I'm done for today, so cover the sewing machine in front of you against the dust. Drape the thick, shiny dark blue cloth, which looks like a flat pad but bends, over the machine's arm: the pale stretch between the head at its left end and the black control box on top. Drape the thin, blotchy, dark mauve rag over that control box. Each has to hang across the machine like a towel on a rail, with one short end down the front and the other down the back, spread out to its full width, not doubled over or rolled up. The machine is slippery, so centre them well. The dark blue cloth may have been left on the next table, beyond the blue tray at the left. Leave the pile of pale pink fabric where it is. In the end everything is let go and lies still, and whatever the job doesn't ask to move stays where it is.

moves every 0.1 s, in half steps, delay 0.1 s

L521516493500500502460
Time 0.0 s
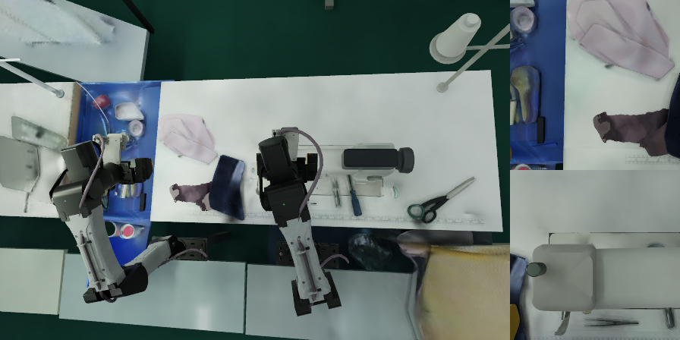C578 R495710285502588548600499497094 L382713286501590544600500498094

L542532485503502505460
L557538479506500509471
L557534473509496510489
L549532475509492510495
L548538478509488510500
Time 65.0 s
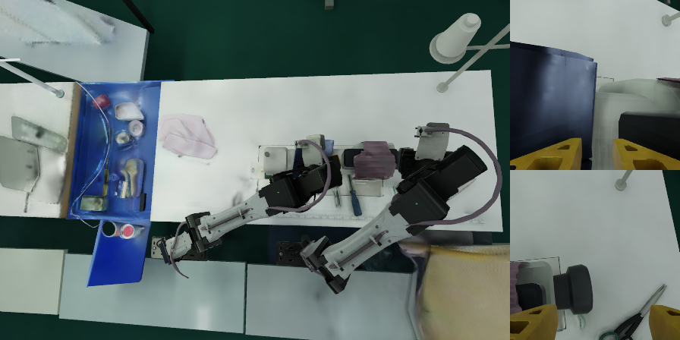C578 R576699284529578556596476484050 L525728287546570555584446498015

L498502507
L499502504
hold
L496490501501502496500
L494478501501502489500
L487466499499502490500
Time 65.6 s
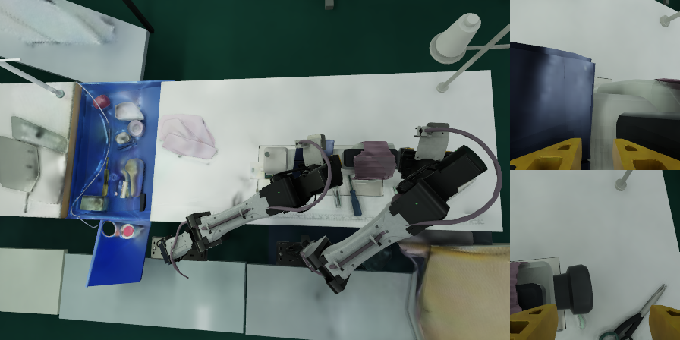C578 R576699284529578556596476484050 L526728287547569555583445497015

L477454498498502490500
L467436498499502490534
L456422497500502492534
L440410499502500491517
L432408501502500491500
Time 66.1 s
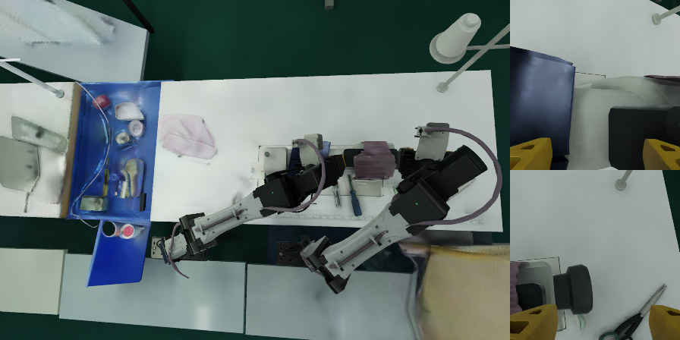C578 R576699284529578556596476484050 L523725286549569553582443497048

L410390496505500488500
L393376492507502488500
L388380489507502486500
L392396490507502486500
L401418490505502488500
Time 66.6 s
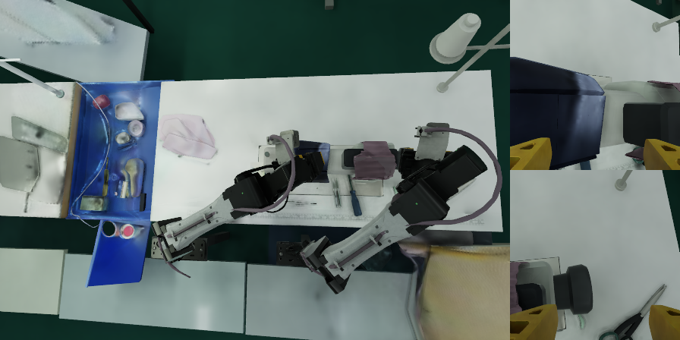C578 R576699284529578556596476484050 L507712286550569552582442498049

L405434491506502490500
L405438491506502490500
L406438489505502488500
L429440489507502488500
L437448489507504488500
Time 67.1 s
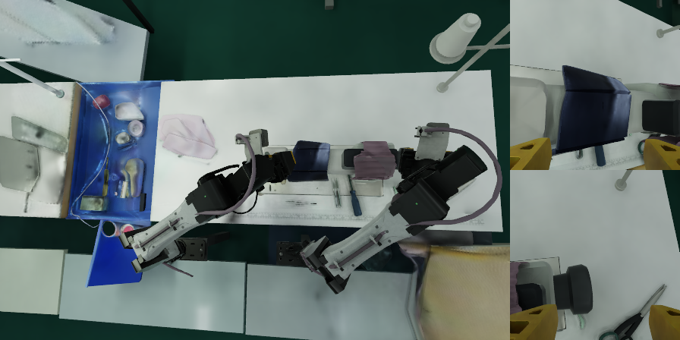C578 R576699284529578556596476484050 L489705285551568552580440499049

L444458490506504490500
L444464491506502492500
L450460490508502492500
L454460489508502492500
L459462492508502490500
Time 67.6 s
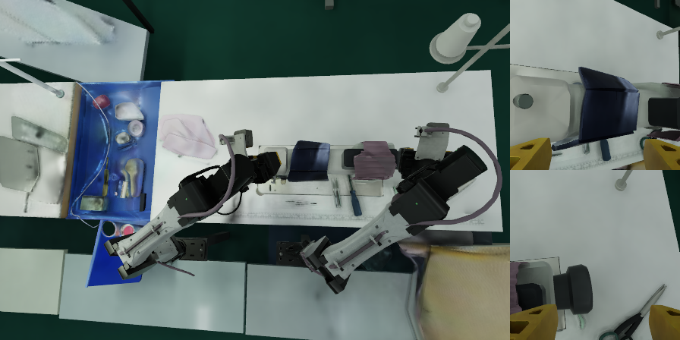C578 R576699284529578556596476484050 L482704285552568551580440499049

L463464493506502490500
L465464490506502492500
L465464490506502492500
L462466489506500492500
L466468490506500492500
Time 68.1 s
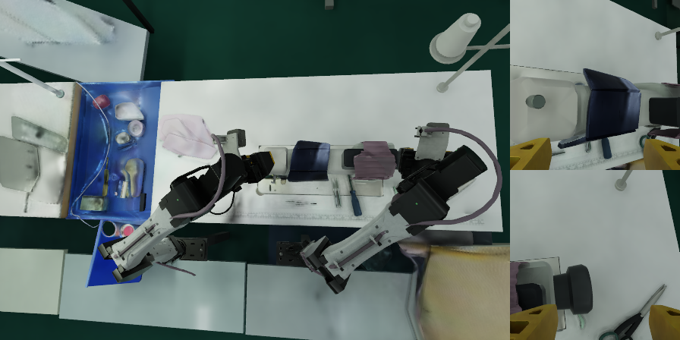C578 R576699284529578556596476484050 L478703285553567551579439498049

L473470490507500494500
L477470491507500494500
L479472491507500494500
L479472491507500494500
L479472491507500494500
L482472494507500494500
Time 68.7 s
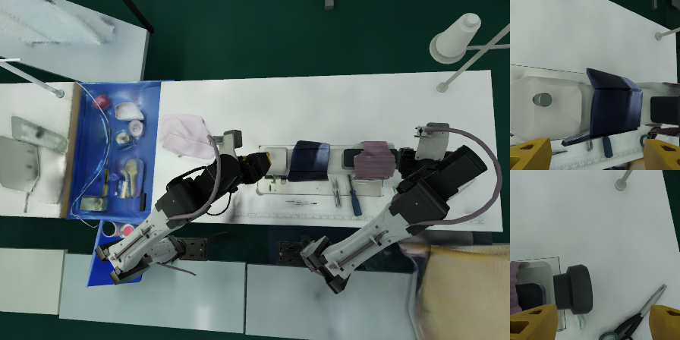C578 R576699284529578556596476484050 L476702284554566552579438498049

L489480497505500495500
L496494501
hold
L502504501
hold
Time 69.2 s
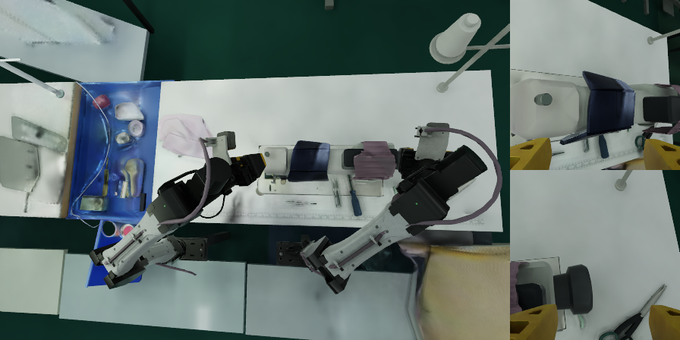C578 R576699284529578556596476484050 L474699284555564553577437496049

hold
L517510496502500508474
L531520490506498515474
L548532488511496528488
L561540487515494535500
